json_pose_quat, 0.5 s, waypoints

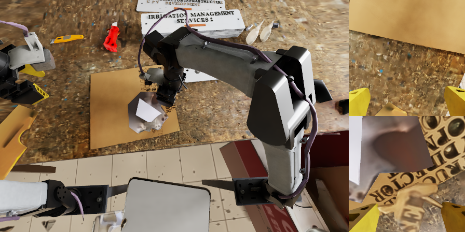R 340 -6 52, 3 7 -100, 92 -40 0, 61. L 304 347 193, 8 -23 -97, -93 -37 1, 74. Camera 52 3 564, 37 -4 -93, -5 -100 2
{"right": {"position": [0.340, -0.006, 0.052], "rotation": [0.022, -0.836, -0.548, -0.031], "gripper": 0.061}, "left": {"position": [0.304, 0.347, 0.193], "rotation": [0.072, 0.822, -0.556, 0.099], "gripper": 0.074}}

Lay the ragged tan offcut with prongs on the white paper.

{"right": {"position": [0.298, 0.082, 0.049], "rotation": [0.042, -0.717, -0.695, -0.039], "gripper": 0.058}, "left": {"rotation": [0.073, 0.822, -0.556, 0.099]}}
